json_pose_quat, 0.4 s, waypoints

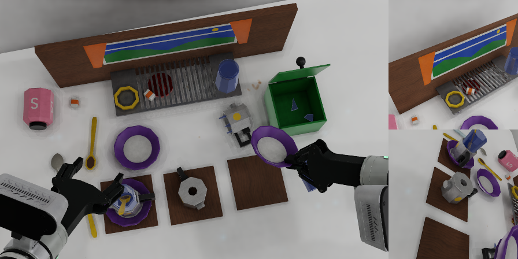R 333 -147 111, 39 66 -65, 79 12 61, 3. L 349 176 188, 63 -38 -67, -52 -86 0, 62. Camera 174 51 929, 29 -5 -96, -16 -99 0
{"right": {"position": [0.333, -0.147, 0.111], "rotation": [0.025, -0.511, -0.749, -0.421], "gripper": 0.003}, "left": {"position": [0.349, 0.176, 0.188], "rotation": [0.110, 0.881, -0.244, 0.390], "gripper": 0.062}}

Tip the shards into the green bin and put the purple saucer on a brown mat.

{"right": {"position": [0.307, -0.132, 0.061], "rotation": [-0.118, -0.332, -0.855, -0.380], "gripper": 0.000}}
